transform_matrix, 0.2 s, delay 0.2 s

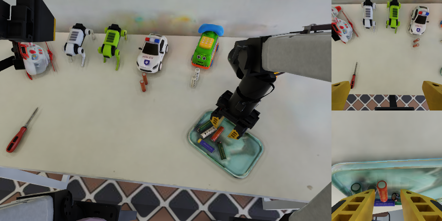R 251 -121 26, -28 20 -94, -60 -80 0, 33. L 276 274 312, 45 -1 -89, 1 -100 2, 94. Camera 36 -1 545, 44 7 -89, 9 -100 -4
right matrix: 0.752 -0.598 -0.276 0.251 -0.563 -0.801 0.203 -0.121 -0.343 0.003 -0.939 0.026; gripper: 0.033
left matrix: 0.892 0.011 0.451 0.276 0.020 -1.000 -0.015 0.274 0.451 0.022 -0.892 0.312; gripper: 0.094

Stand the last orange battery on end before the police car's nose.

right matrix: 0.749 -0.602 -0.277 0.251 -0.567 -0.798 0.202 -0.122 -0.343 0.006 -0.939 0.022; gripper: 0.014
left matrix: 0.892 0.012 0.453 0.276 0.020 -1.000 -0.015 0.274 0.452 0.022 -0.892 0.313
